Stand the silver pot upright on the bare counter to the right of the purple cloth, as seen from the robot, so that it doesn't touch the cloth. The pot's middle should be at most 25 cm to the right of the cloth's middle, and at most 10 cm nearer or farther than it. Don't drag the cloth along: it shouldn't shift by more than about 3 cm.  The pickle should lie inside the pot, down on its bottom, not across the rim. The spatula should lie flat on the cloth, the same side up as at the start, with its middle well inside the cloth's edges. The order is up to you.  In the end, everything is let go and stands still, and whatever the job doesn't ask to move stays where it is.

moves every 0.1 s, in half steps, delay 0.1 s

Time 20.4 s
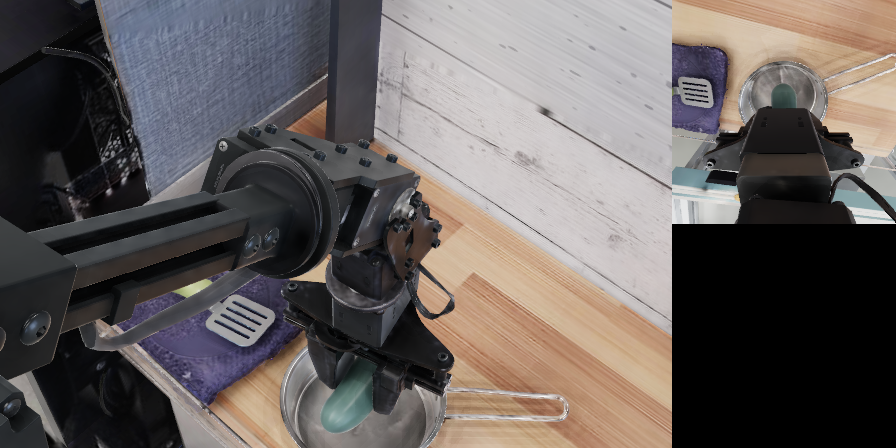C552 R505622319502600498413503550023

R500494502
R503494503
R503496503
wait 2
R500520500
R500542500
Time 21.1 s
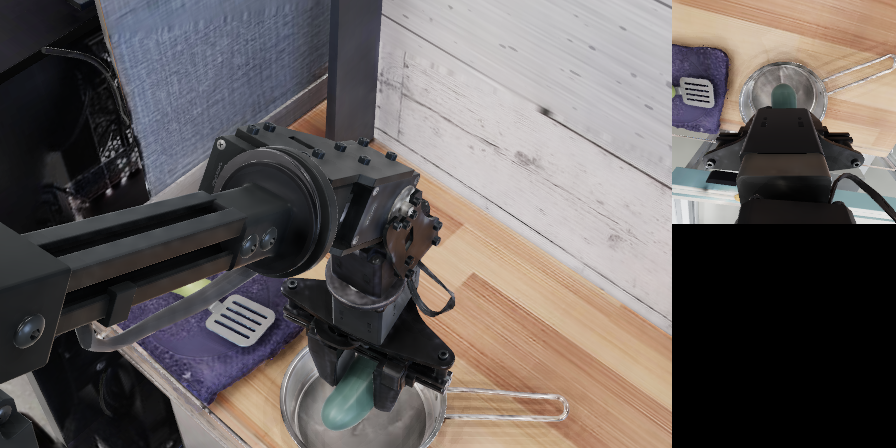C552 R506622320504600501413503550023

R499550496
R497548495
R497536495
R497526497
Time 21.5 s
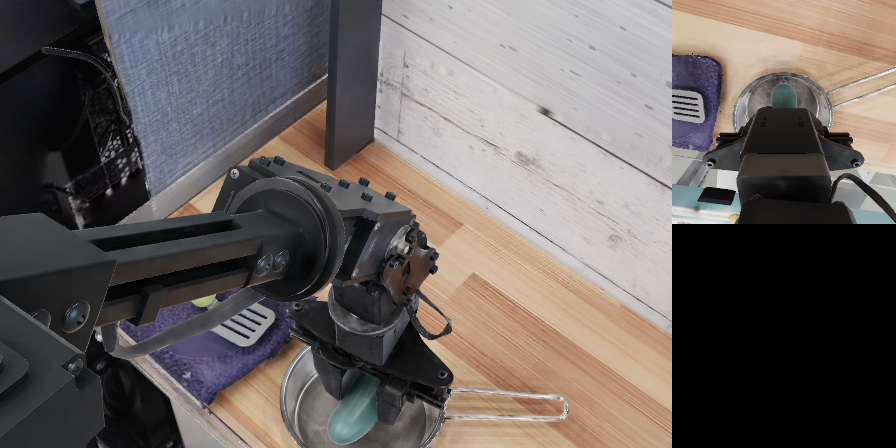C552 R506630320504600501413503550023

R497514497499500502516
R497508497499500502516
R498504499498500500512
R498504499
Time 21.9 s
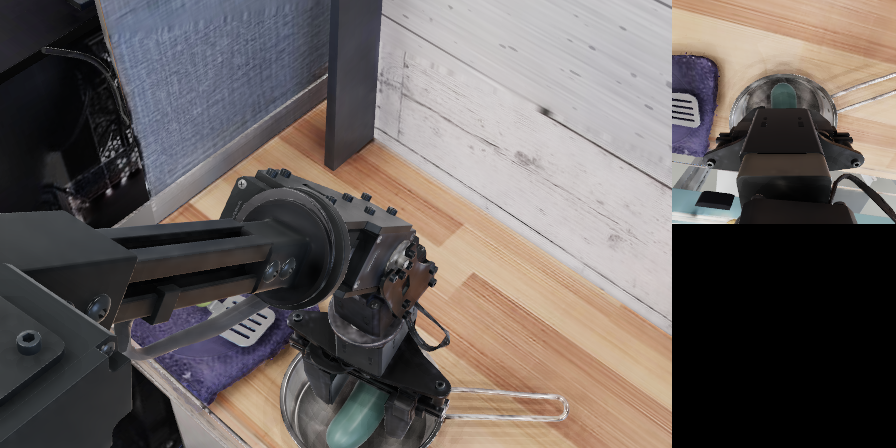C552 R506631320503600501413502549037

R497506497
R497506497
R499504496
hold
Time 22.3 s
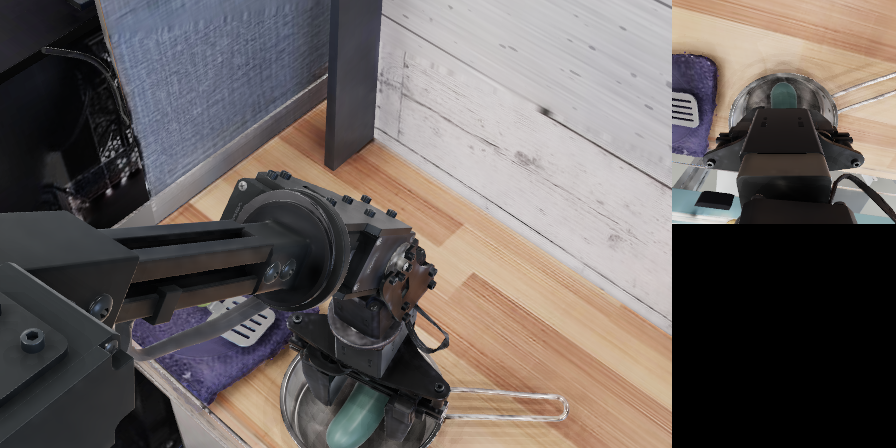C552 R506631320503600501413502549037

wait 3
R500478502
R501454504
R501426504
R500408502
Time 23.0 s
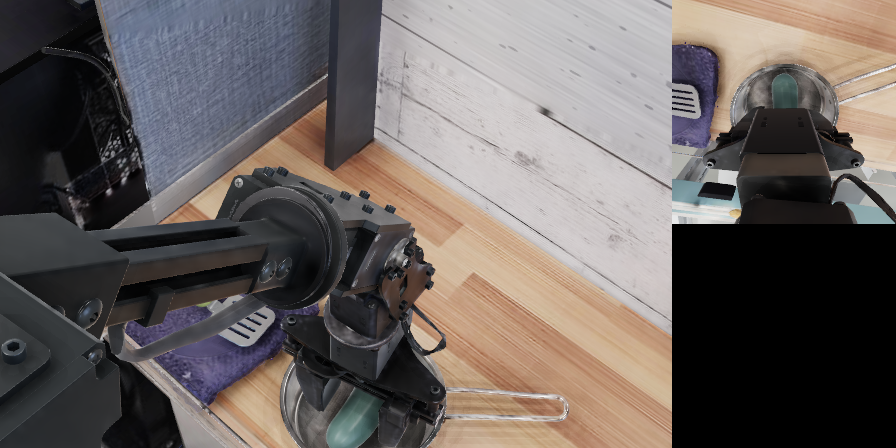C552 R504627318500600497413501549037

R503406505504500499515
R500412502504500499515
R500434500501500498508
R502448500
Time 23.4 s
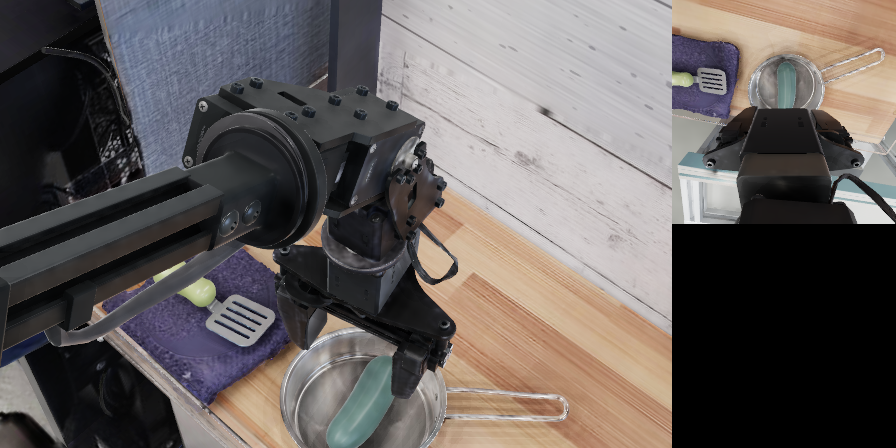C552 R504611319500600499413501549051

R500470500
R502484500
R502492500
R501492498
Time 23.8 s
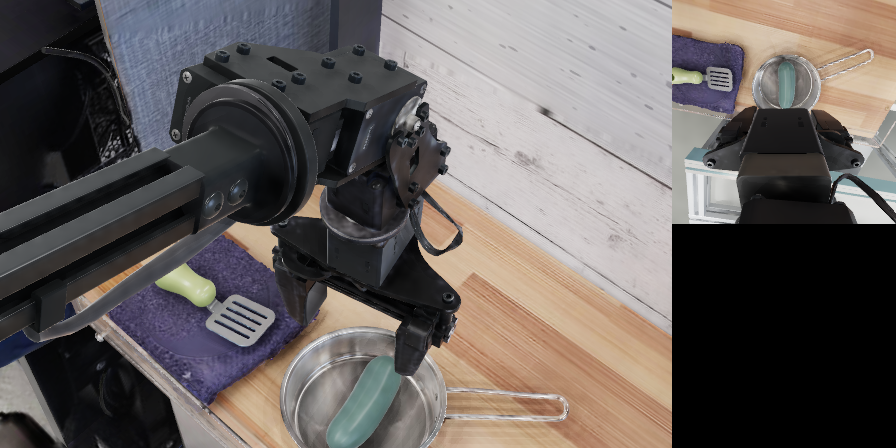C552 R504608319501600500413501549051

R500492498
R500494498
R502494500
R502496500
hold
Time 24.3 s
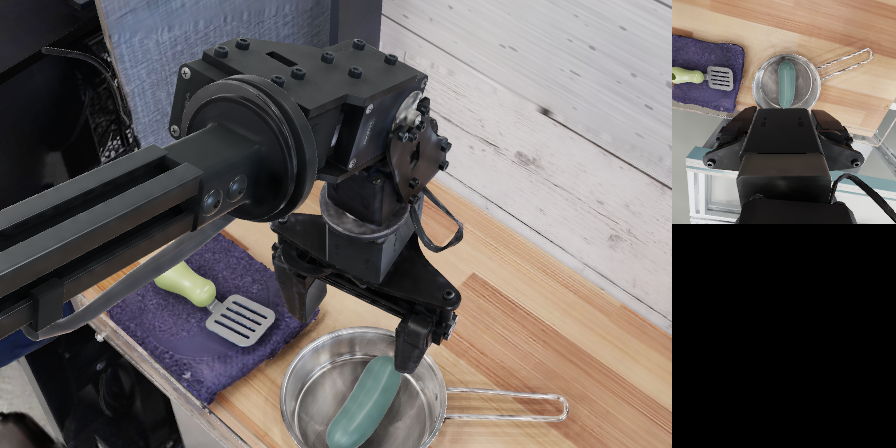C552 R504608319500600499413501549051

hold
hold
hold
hold
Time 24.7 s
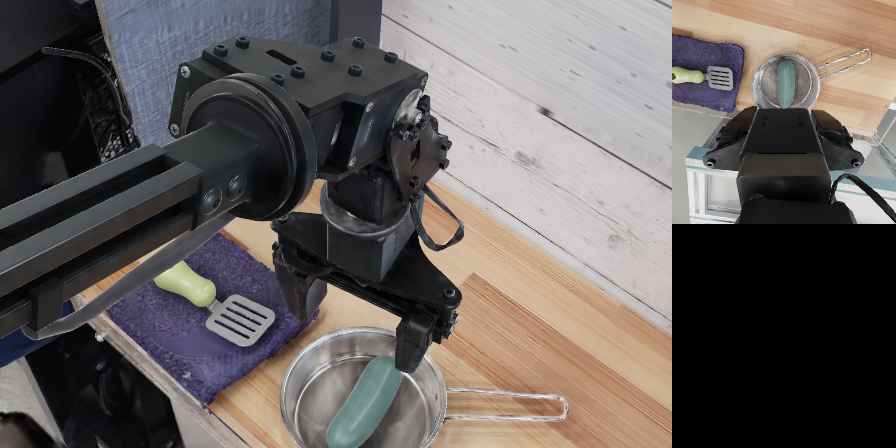C552 R504608319501600499413501549051

hold
hold
hold
hold
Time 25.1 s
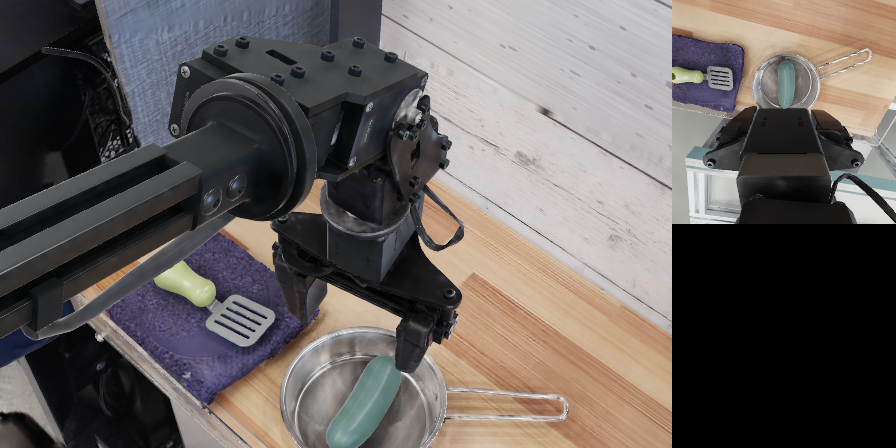C552 R504608319501600499413501549051

hold
hold
hold
hold
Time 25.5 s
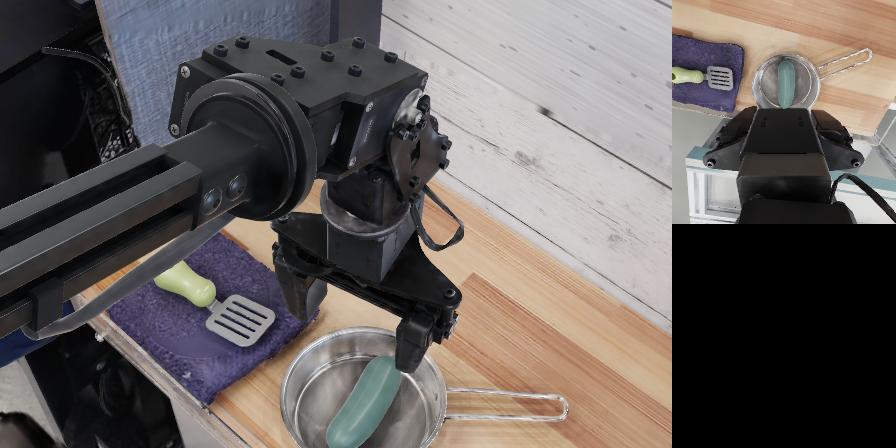C552 R504608319501600499413501549051

done
